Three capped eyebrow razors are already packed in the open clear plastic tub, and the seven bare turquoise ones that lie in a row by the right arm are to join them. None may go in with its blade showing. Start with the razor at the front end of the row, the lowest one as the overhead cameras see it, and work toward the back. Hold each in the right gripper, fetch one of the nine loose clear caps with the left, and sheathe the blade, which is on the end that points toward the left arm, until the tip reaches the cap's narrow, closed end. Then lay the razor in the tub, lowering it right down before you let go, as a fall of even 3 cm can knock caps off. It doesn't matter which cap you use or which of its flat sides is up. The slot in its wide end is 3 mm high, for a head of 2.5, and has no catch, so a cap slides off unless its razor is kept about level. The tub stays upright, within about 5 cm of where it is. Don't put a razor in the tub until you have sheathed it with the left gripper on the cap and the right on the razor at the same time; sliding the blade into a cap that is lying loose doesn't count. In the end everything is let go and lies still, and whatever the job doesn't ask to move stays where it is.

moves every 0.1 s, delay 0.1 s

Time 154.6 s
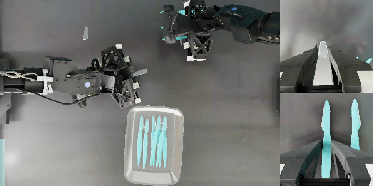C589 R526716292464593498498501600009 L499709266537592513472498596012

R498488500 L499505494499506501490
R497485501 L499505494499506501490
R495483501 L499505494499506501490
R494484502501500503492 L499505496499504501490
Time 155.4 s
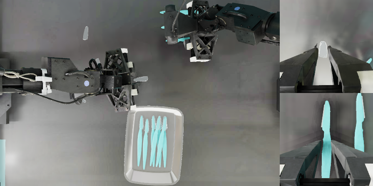C589 R528713291467594496497504600009 L499709262539592507487498599012

R490487505502500504492 L498505500
R490488505502500504492 L498505501
R490488505502500504492 L498505501
R490488506503500504492 L499505501
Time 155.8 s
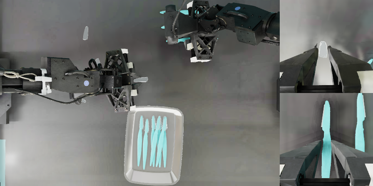C589 R528712291466594496498504600009 L499709262539592506487499599012

R492490504502500503492 L499505501
R495494503 L499504500
R497497501 L499504500
L499504500
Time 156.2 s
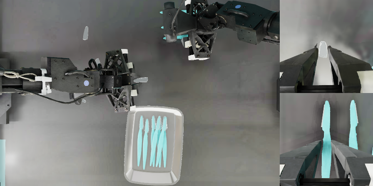C589 R526710292464593497497502600009 L499709262538592506487499599012

L499504500
L500503500
hold
hold
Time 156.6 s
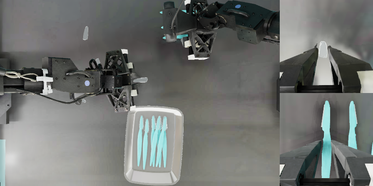C589 R526710292464593498497502600009 L499710262538592506487499599012

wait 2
R500499496
R499499491
R497497480500499501492
R496497470500497501492
R497498463500497501492
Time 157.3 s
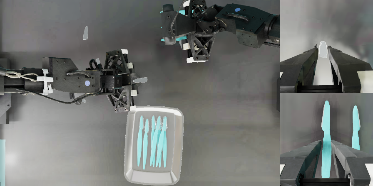C589 R524708288462592498496501600009 L499710262538592506487499599012

R498499460499497501492
R499500462499497501492
R500500465
R500500469499498500492
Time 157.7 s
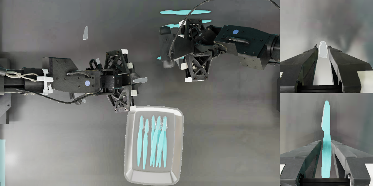C589 R521706275459591496493501600009 L499710262538592506487499599012

R501501473
R503503482500498499492
R502505486
R500505487
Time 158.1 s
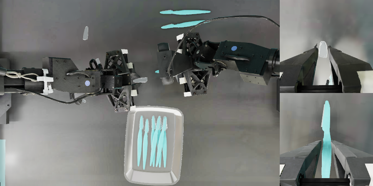C589 R520704268458591496490501600009 L499710262538592506487499599012

R500506489499499499492
R498506491
R496506495
R495508496
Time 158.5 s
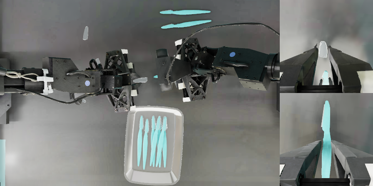C589 R519704265458591495490501599009 L499710262538592506487499599012

R495508496
R495508497
R494508498
R495508498
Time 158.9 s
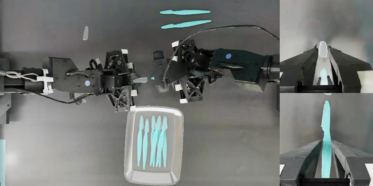C589 R517705264458591495489501599009 L499710262538592506487499599012

R498508499
R500507499
R500507499
R500507499
R501507499
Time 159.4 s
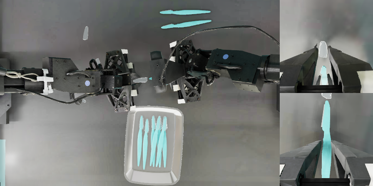C589 R516705264458591495489501599009 L499710262538592506487499599012

R501505500
R500502500
hold
hold
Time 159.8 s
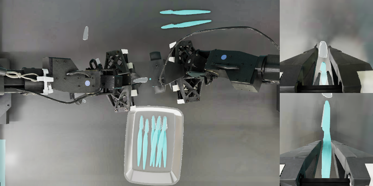C589 R516707264459591495490501599009 L499710262538592506487499599012

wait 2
R500501499
R500503499
R500504500
R500505500
R499503500
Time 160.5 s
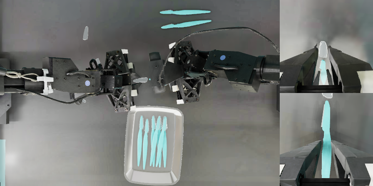C589 R516707264459591495490501599009 L499710262538592506487499599012

R498502500
R497501500
R496500500
R496500500
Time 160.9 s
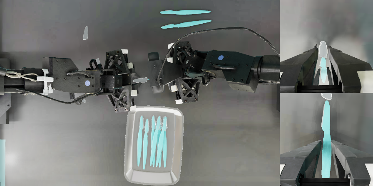C589 R515708264459591494490501599009 L499710262538592506487499599012

R497501500
hold
hold
hold
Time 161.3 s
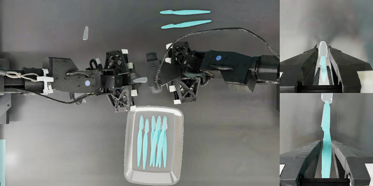C589 R514708264459591494490501599009 L499710262538592506487499599012

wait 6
R499500499
R496498499501500499492
R492498499501500497492
R489496499501500495492
R487497499501500495492
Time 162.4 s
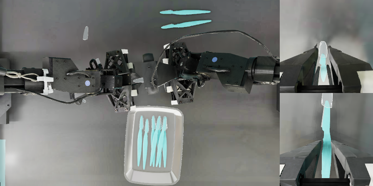C589 R512708263462592495490501600009 L499710262538592506487499599012

R488497500501500497492
R489497500500500498492
R493498501
R494498500
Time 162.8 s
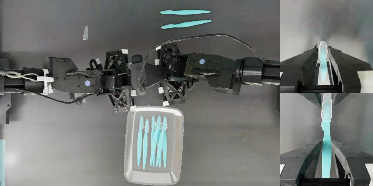C589 R508708263465594496490501600009 L499710262538592506487499599012

R493498500
R492498500
R494498500
R495498500
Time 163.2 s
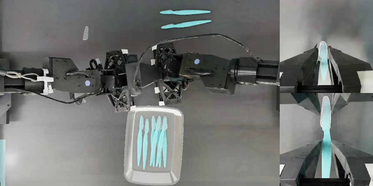C589 R506708263466594496491501600009 L499710262538592506487499599012

R495498500
R497498500
R498498500
R498498500
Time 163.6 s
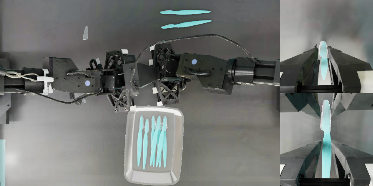C589 R505708263466594496490501600009 L499710262537593506487499599012

R499498500
R499498500
R499498500
R499498500
R499498500
R499498500
R499498500
R499498500
R499498500
R499498500
R499498500
hold
L499500500500500500517
L499500500500500500517
L500500500500500500513
hold
